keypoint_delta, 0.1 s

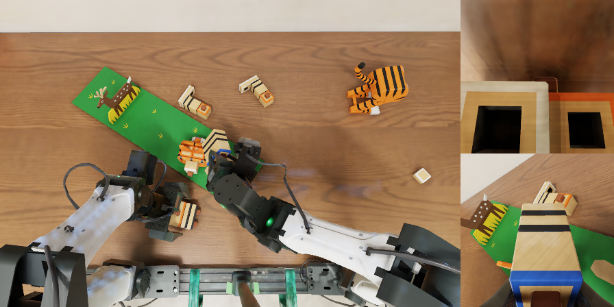R -27 640 216, -40 42 81, 81 58 9, 31. L -120 754 91, 47 88 -9, 19 0 98, 91. Camera 784, 0 95 33, 100 0 0

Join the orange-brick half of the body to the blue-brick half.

R498497502528514505477478499 L501501500504500501503497492
